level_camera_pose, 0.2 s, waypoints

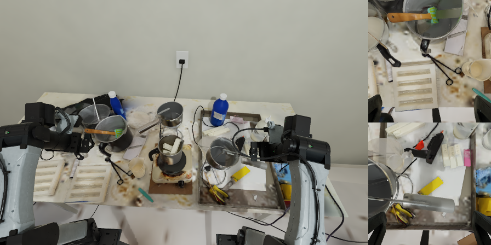R 318 565 325, 1 88 47, 100 1 -5, 98. L -390 562 354, 3 88 47, 100 -1 -4, 98. Camera 869, 2 77 64, 100 -2 0
R579641331501588547600501495098 L402641339503588547600499496098

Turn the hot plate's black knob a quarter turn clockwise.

R578642330503589545599502489086
